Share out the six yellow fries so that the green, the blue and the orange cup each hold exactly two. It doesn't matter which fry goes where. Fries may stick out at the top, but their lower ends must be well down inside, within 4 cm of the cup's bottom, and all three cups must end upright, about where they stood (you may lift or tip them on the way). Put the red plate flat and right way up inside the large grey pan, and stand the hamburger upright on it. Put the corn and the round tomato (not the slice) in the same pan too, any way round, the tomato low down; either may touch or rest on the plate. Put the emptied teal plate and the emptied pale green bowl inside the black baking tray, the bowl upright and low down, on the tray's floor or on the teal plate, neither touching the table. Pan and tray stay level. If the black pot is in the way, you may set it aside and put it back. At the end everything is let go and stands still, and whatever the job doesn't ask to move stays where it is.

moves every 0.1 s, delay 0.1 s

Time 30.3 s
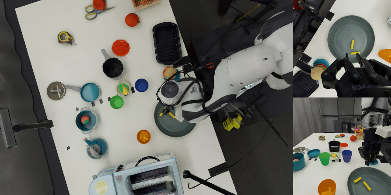C585 R537817262516598485438498421034e604668302

R497538476499512494500
R495521486499507497500
R494509491499505499500
R495501493499504500500
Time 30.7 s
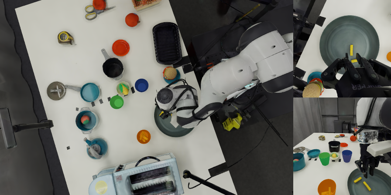C585 R538827258519597484432501426034e594673298

R496498494499503500500
R497498494
R498498495
R498499496
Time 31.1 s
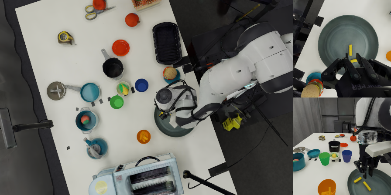C585 R537827257519597483431500427034e593674298

R499499497
hold
hold
hold
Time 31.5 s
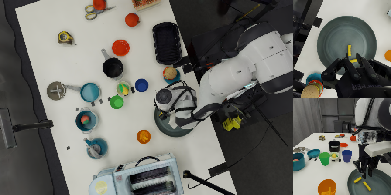C585 R536826256519597482430500428034e593674297

hold
R501513501
R501525500
R500533500
R499537500
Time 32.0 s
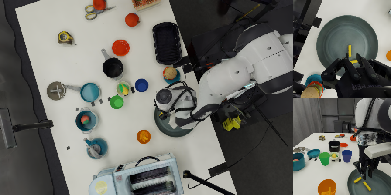C585 R537829256519597482430501429034e592675297

R497532500
R496526500
R496518500499497501500
R496512500499497501500
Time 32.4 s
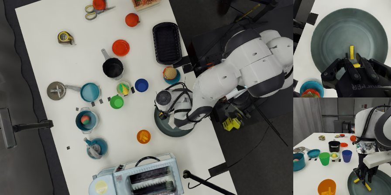C585 R538839256519597483429502430034e585680295

R497507501499497501500
R497503501499498501500
R497502502499498502500
R497501502499498502500
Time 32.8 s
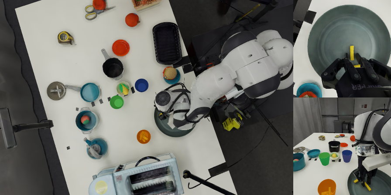C585 R537840256519597483429502430034e584682294

R498501502499497501500
R499501502499497501500
R499501502
R499500502
